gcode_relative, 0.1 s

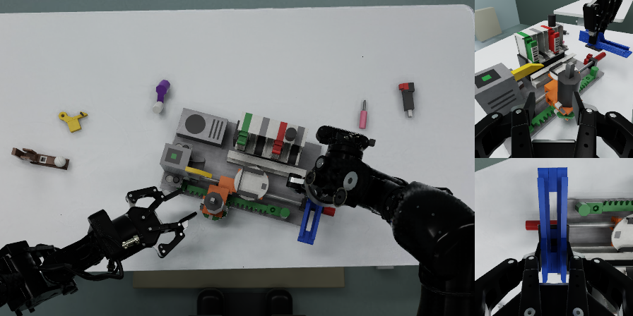R 349 -135 102, 1 -1 -100, 29 96 0, 33. L 331 129 119, 49 -80 -35, -86 -51 -2, 51. Camera 186 27 1243, 21 0 -98, -1 -100 0

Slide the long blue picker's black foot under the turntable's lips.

T1 G91 G1 X0.3 Y1.8 Z-5.0 A0.0 B0.0 C0.0 S0.0
T2 G91 G1 X0.7 Y-13.1 Z-3.9 A-1.8 B-1.7 C-1.1 S51.5
